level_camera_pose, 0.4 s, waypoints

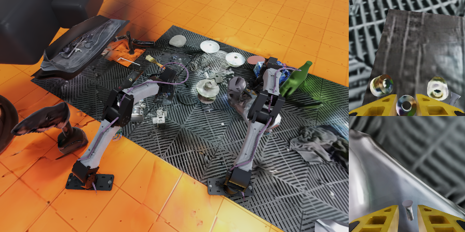R 471 809 693, 1 96 30, 82 16 -55, 17. L -36 828 736, 2 73 68, 100 1 -4, 17. Camera 848, 2 84 54, 100 -2 0
R618702423501596530582516445017 L491707434502573568600501496017

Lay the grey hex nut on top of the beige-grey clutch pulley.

R613684420502595531582516445017 L484696435502573568600501496010
